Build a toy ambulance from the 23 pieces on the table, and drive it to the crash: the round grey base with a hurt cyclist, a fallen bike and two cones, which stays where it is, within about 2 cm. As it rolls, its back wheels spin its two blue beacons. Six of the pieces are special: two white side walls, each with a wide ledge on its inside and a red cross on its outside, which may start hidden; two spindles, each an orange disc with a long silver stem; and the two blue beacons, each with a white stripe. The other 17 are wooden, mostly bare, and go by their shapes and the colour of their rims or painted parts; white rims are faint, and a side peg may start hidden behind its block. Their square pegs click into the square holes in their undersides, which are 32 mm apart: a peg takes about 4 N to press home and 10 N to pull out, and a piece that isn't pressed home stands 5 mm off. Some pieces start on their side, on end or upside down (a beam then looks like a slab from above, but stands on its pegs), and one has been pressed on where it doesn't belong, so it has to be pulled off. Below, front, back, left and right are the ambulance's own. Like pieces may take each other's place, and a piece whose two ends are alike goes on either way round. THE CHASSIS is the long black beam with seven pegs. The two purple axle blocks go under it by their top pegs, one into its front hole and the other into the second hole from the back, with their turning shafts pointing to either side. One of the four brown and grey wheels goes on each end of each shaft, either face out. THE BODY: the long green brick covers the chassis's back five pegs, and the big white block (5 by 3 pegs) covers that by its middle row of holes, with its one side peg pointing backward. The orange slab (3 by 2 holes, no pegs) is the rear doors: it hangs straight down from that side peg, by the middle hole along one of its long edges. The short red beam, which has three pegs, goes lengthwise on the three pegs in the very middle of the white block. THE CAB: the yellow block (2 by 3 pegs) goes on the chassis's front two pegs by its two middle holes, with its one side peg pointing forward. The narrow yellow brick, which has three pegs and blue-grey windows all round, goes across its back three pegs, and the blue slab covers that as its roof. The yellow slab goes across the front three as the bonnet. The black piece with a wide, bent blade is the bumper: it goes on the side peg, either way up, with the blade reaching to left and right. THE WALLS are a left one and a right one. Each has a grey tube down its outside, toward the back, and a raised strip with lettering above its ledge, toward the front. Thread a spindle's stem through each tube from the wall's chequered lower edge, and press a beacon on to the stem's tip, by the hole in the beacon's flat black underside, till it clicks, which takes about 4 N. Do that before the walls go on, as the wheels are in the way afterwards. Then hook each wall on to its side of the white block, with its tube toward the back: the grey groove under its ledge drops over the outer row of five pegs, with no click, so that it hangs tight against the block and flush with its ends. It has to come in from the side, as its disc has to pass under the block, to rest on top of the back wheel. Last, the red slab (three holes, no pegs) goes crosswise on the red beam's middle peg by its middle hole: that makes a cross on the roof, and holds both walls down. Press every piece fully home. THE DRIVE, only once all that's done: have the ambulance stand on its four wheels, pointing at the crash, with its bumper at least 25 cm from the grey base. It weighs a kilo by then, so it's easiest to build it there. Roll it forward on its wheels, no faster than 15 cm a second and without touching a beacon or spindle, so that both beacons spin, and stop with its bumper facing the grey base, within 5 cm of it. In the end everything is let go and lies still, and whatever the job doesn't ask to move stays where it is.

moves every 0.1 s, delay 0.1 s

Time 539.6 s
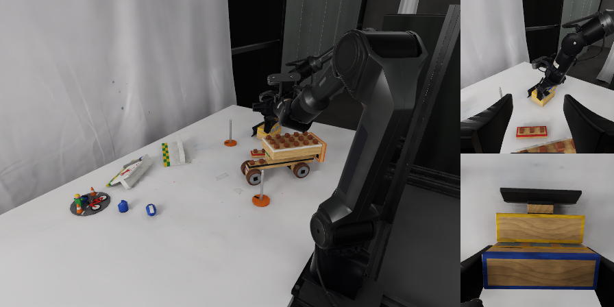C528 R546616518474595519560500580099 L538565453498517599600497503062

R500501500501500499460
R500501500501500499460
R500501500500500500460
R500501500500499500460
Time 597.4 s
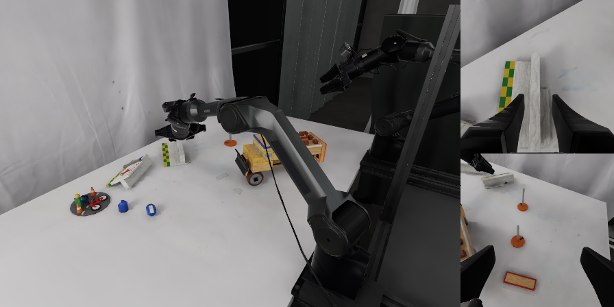C528 R581565492421555527525488596100 L459605476484566573597497525033

L498501498
L498501498
L499501498
hold
hold
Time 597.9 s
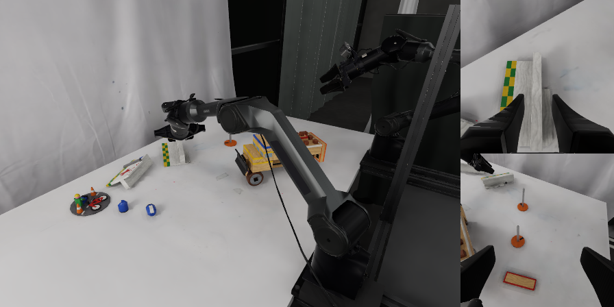C528 R581565492421555527525488596100 L458605475483566573597496525033

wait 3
L499506503
L498513505
L497518507
L497518508
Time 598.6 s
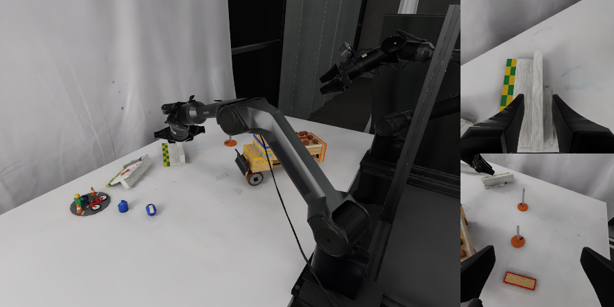C528 R581565492421555527525488596100 L458608475483567573597496526033

L498514508
L500508507
L501505507
L502505508501500501500
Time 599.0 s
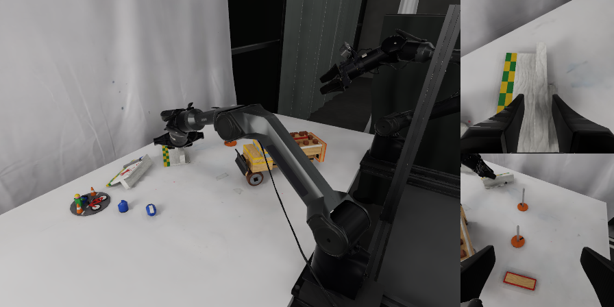C528 R581565492421555527525488596100 L456613476483567572596496526033

L502506508
L501508508
L502508508
L503505508
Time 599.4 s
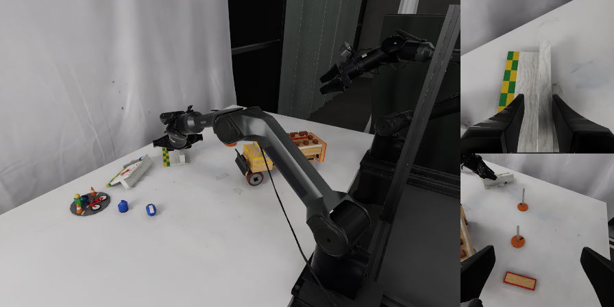C528 R581565492421555527525488596100 L455615477482567572596496527033

L504502506
L504499506
L504499505
L504499505
L504499505
L504499505
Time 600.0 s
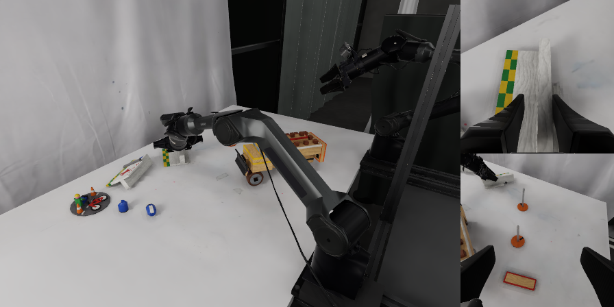C528 R581565492421555527525488596100 L455616478482566573596496527033

L503500503
hold
hold
hold
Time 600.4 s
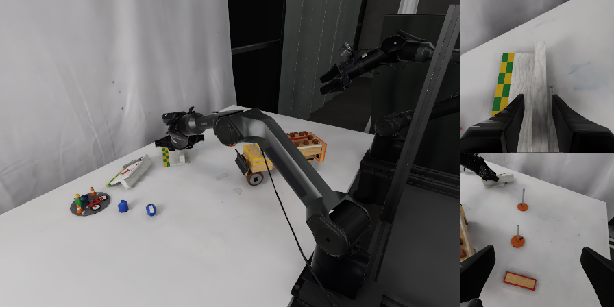C528 R581565492421555527525488596100 L456616478482566573596497526033

L499501500
hold
hold
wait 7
L500501500499500499466
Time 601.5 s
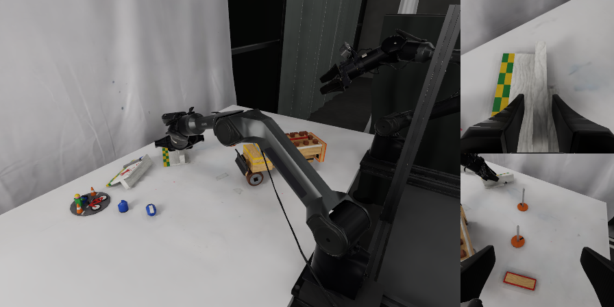C528 R581565492421555527525488596100 L456616479482566573596497526033

L500501500499500499466
L501501500499500499481
L502502499499500499485
L502502499499500499485
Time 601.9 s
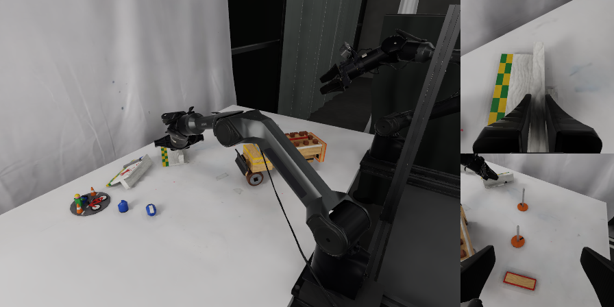C528 R581565492421555527525488596100 L456615479482566573596497527016

L501502499499500500485
L501502499
L501502499
L501502499
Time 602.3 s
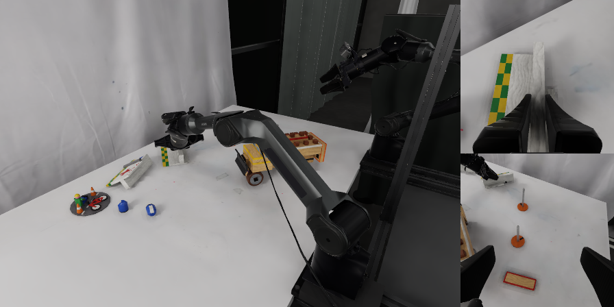C528 R581565492421555527525488596100 L456615479482566573596497527016

hold
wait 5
R501504509506501496460 L498486499501499500490
R503508517511501491460 L495471498
R502508516511501492460 L495471499501499501490
